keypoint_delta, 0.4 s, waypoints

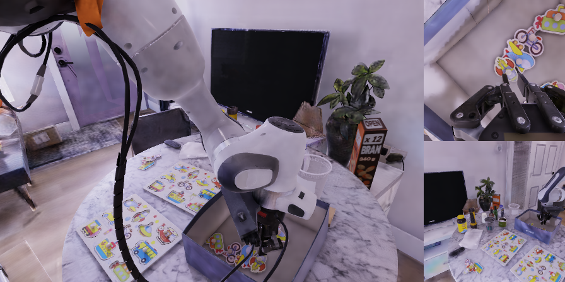R 91 532 401, -10 99 0, -21 -2 98, 23. Camera 599, -3 48 88, 100 6 0

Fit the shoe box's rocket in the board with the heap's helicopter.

R508501501493499506504499499
